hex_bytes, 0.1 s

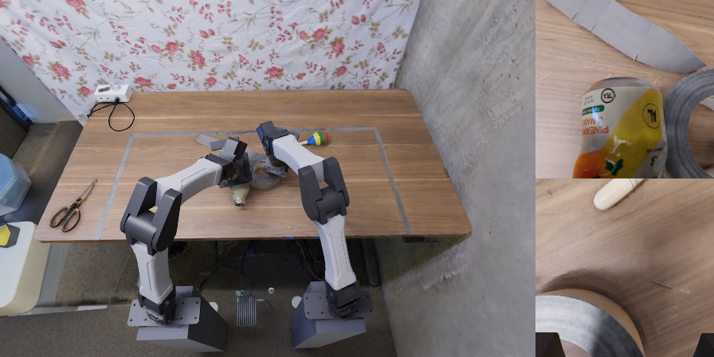R 36 874 584, 13 93 36, 93 1 -36, 30. L -98 850 541, 5 83 56, 98 -16 15, 62. Camera 899, 0 84 55, 100 -1 0

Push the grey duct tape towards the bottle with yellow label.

7F67F98008187F87FAFFF7FF7FE7FA800800800B44
